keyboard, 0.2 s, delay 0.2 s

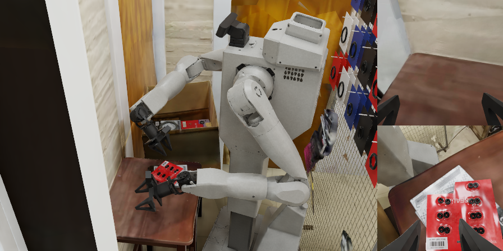R -97 1095 1394, 60 74 -31, -56 11 -82, 42. L -205 1144 1143, -93 36 -10, -11 0 99, 89. Camera 1233, 0 56 83, 100 0 0

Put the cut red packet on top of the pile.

R> f1
